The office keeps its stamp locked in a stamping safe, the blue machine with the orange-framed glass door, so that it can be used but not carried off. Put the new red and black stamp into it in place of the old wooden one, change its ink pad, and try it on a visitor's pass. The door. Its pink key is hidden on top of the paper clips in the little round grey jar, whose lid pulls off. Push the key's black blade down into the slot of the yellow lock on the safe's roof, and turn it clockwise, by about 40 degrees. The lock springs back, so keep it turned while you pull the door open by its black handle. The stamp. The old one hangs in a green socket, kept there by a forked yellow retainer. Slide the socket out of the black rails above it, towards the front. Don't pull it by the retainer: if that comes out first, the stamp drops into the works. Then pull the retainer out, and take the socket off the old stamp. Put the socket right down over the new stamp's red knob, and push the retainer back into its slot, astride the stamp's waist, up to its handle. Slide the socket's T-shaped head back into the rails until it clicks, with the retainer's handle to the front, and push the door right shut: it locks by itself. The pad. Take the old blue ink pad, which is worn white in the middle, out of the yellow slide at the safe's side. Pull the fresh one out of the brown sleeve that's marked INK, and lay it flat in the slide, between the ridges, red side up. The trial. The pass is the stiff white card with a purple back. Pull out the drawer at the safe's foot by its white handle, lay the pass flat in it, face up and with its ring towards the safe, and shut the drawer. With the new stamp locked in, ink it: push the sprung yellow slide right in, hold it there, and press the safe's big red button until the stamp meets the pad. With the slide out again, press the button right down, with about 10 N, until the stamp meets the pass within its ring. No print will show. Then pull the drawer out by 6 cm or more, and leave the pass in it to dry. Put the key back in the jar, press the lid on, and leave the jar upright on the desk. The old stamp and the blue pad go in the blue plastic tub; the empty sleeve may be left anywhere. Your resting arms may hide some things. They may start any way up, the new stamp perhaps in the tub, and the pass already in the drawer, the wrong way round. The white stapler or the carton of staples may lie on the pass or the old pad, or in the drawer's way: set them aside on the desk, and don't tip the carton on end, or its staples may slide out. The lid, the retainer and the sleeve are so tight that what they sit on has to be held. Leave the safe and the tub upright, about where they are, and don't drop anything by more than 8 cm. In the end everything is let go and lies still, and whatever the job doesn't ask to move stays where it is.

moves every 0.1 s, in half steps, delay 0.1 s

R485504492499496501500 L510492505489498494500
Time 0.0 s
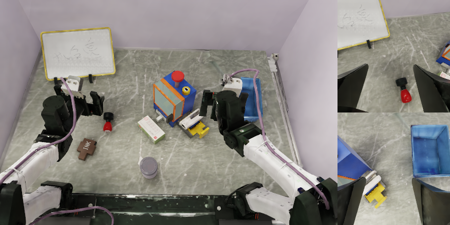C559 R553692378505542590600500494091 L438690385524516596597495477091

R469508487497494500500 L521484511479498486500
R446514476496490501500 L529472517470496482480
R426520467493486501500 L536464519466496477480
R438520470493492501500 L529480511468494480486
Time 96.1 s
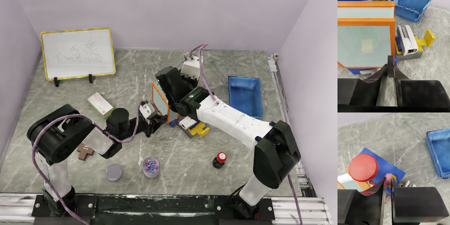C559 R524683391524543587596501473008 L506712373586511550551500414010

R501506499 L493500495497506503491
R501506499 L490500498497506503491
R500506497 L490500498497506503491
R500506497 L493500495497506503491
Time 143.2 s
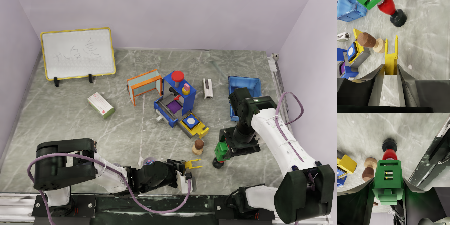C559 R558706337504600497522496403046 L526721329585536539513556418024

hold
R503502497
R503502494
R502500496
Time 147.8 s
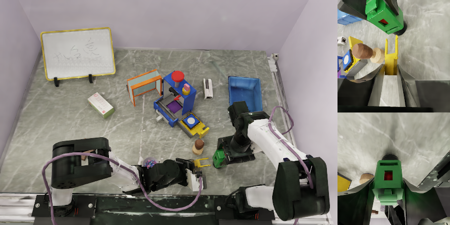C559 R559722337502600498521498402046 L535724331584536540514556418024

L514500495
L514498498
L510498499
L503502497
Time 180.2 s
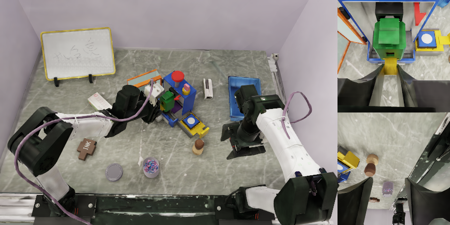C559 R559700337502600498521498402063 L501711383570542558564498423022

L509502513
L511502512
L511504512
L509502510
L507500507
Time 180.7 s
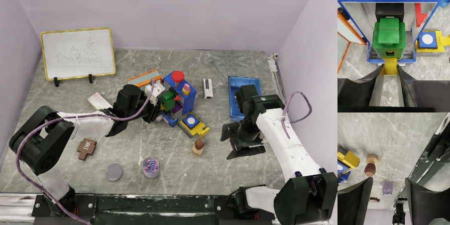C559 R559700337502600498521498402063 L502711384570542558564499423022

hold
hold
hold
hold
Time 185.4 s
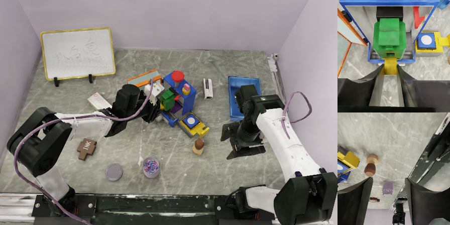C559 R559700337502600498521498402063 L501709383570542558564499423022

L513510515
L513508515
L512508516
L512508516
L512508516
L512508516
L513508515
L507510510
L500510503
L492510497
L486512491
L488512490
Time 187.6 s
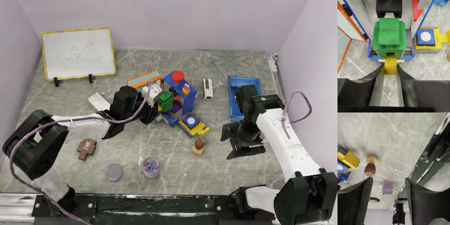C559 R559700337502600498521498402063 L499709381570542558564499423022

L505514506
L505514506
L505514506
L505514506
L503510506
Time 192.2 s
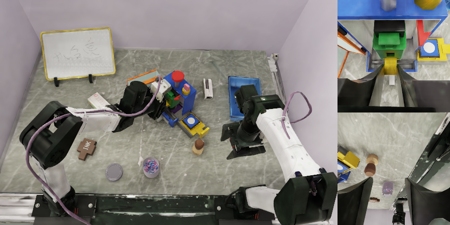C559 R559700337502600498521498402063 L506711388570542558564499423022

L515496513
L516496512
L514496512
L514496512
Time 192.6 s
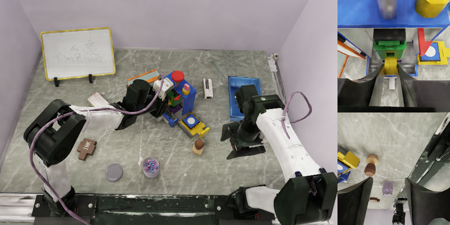C559 R559700337502600498521498402063 L508711390570542558564500423022

L514496512
L511496509
L507496505
L507496505
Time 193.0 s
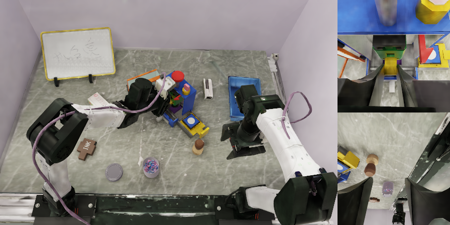C559 R559700337502600498521498402063 L509711391570543557564499423022

L507496505
L507496505
L507496505
L507496505
L507496505
L503496500
L499496499
L499496499502500496515
L499496499501500499515
L499496499501500499513
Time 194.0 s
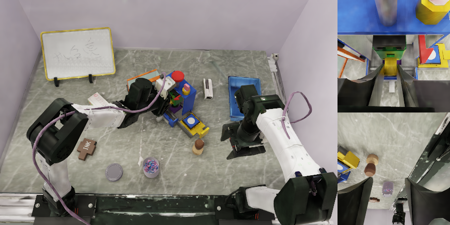C559 R559700337502600498521498402063 L510710391570541558564500423035

L495506494
L492516488
L491520487494500503500
L491520487494500503500
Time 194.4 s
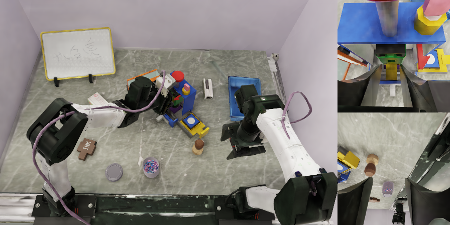C559 R559700337502600498521498402063 L511708392571539559564500423036

L480518478494500503500
L470516470496500504500
L454510458496500504500
L444488454
L440476455
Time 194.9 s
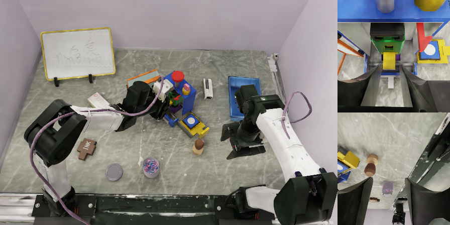C559 R559700337502600498521498402063 L507713387570543557564499423036

L444476456
L451486467
L457496471
L464502473
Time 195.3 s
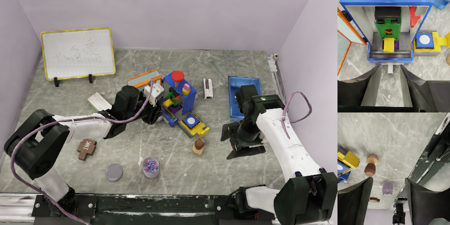C559 R559700337502600498521498402063 L500708381570541559565499424036

L468502477
L473500479
L475500482
L475504482
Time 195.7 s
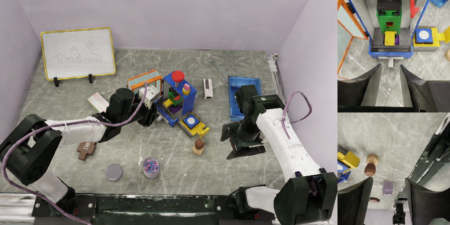C559 R559700337502600498521498402063 L497707378570540559565499424036

L474508480
L474510480498504504500
L477510483498504504500
L482508486498504504500
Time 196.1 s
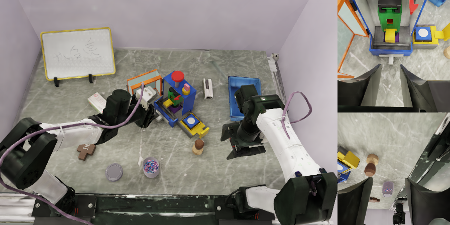C559 R559700337502600498521498402063 L495707377570539559565499424036

L485510489496504504500
L486514488496504504500
L486514488496504504500
L488514490497504506500
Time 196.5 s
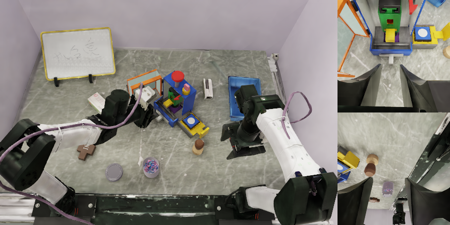C559 R559700337502600498521498402063 L494706377571539559564499424036

L489514491497502506500
L492510494
L496508496
L497504497
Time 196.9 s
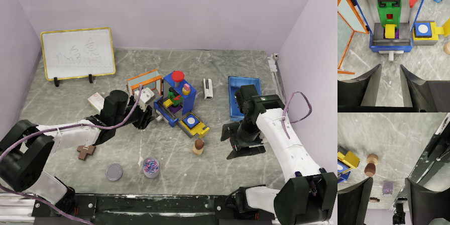C559 R559700337502600498521498402063 L493708376570542558564499423036

hold
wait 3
L501484510500502500500
L499468520500504503500
L497440535498508504500
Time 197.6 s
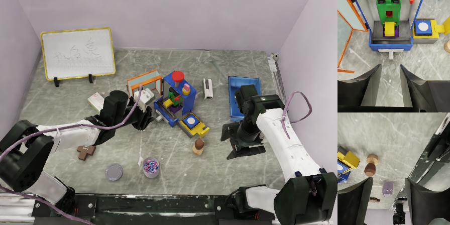C559 R559700337502600498521498402063 L492709375570543557563499423036

L503410551501512504500
L506396554503514503500
L502408544500516506500
L501428534495518507464
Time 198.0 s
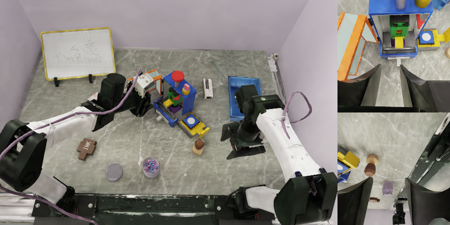C559 R559700337502600498521498402063 L492693385572542556561501420036

L499440531492520510464
L497444541491522508477
L496450549488524508500
L490464558488526508500
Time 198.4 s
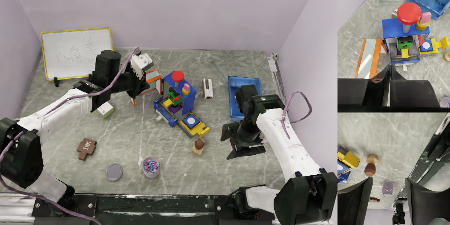C559 R559700337502600498521498402063 L490679392575542551555504416000

L486476562487526506500
L485488555488526505500
L479514554489528502500
L475532556489528499500
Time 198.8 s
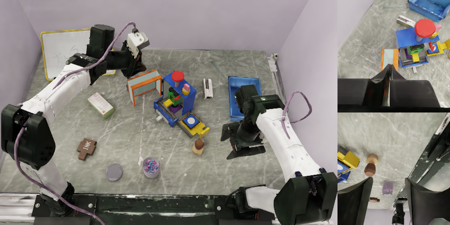C559 R559700337502600498521498402063 L487673403578544545548504412000

L472544561489528497500
L484540542492522497500
L484550530495526491500
L484558521499530487500
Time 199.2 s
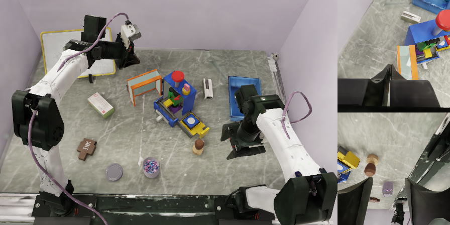C559 R559700337502600498521498402063 L481678413581545537541501409000

L480564526501534483500
L477580519502536479500
L478584506505536476500
L491566490507534478500
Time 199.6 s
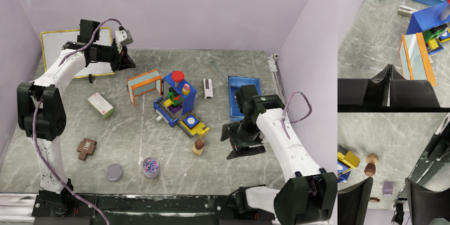C559 R559700337502600498521498402063 L474689417588539526529498404000

L500564473507532478500
L503566465507530478500
L512556457502524482500
L516542458501516486500
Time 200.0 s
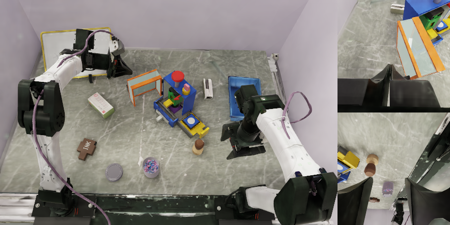C559 R559700337502600498521498402063 L473697412594531516517500401000

L516522467502508490500
L515504472503506492500
L512484478505502493500
L514468482506502492500
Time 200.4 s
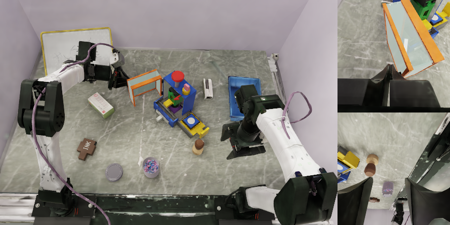C559 R559700337502600498521498402063 L473704408594530514516498401000

L514468479505500493500
L515476478
L515484475
L517488477497500497500
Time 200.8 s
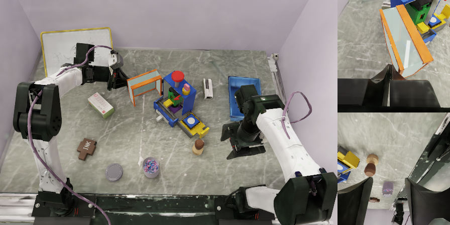C559 R559700337502600498521498402063 L473701406595528517517501401000

L517490477
L515490475496498498500
L517490477497496500500
L517490477
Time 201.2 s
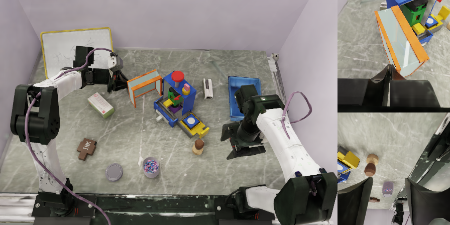C559 R559700337502600498521498402063 L474701403595528517518500402000

L518490478497494500500
L518492481
L516494479497494500500
L518494481
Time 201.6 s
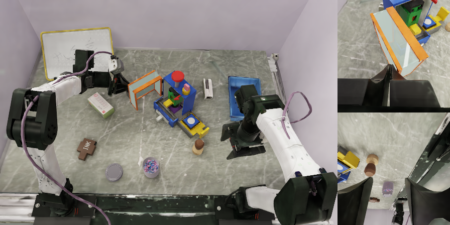C559 R559700337502600498521498402063 L475701400594528520520500402000

L518494481497494500500
L518494481497494500500
L518494481497494500500
L519494482
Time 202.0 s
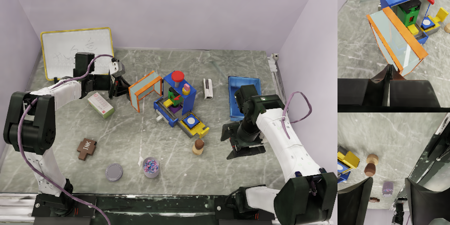C559 R559700337502600498521498402063 L476701397593528522523500403000

L519496482497496500500
L519496482497494500500
L521496481497494500500
L521496481497494500500
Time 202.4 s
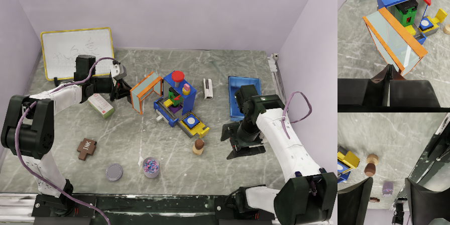C559 R559700337502600498521498402063 L477701394593529524525500403000

L521494484497494500500
L519496485497494500500
L519496485497494500500
L522496485497494500500
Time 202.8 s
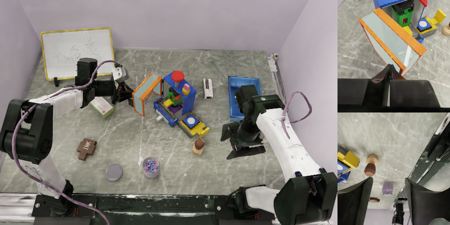C559 R559700337502600498521498402063 L479701391592530526527500404000

L523496484497494500500
L523496484499494501500
L525496483499492501500
L528494480499490501500
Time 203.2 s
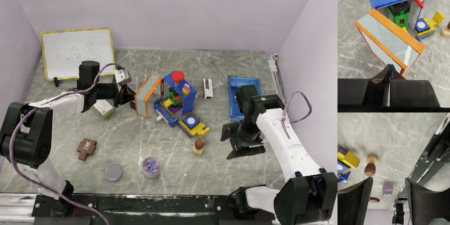C559 R559700337502600498521498402063 L481701389591531528529500404000

L537494475497486500500
L544494471497484500500
L561494469497480500500
L575494469499474501500
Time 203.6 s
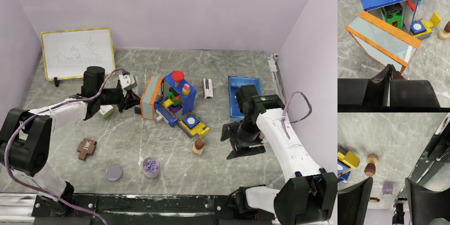C559 R559700337502600498521498402063 L486701383589532532533500406000

L559494484497476500500
L557492494497474500500
L552492507499470499500
L542492510500474500500
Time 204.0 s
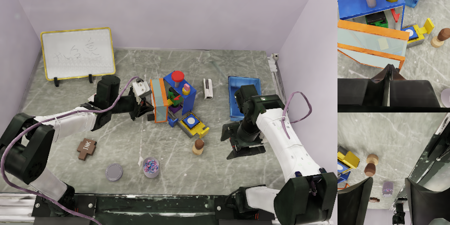C559 R559700337502600498521498402063 L495701378587534536539500408000

L549490509501478499500
L543490517500478497500
L536490521500480497500
L540488526502484496500
